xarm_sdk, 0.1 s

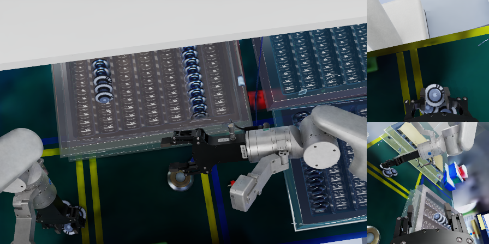R 295 50 193, 5 97 -24, 67 15 72, 53. L 195 295 32, -44 -9 -90, 10 98 -15, 32. Camera 170 49 1021, 22 -3 -98, -12 -99 0
right.set_servo_cartesian([294.8, 50.2, 193.1, 108.7, -40.2, 164.6])
right.set_gripper_position(639)
left.set_servo_cartesian([194.6, 295.3, 31.7, -170.7, -24.8, 170.1])
left.set_gripper_position(380)

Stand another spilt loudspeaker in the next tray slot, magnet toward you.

left.set_servo_cartesian([193.8, 296.1, 28.0, -171.0, -24.7, 170.0])
left.set_gripper_position(387)
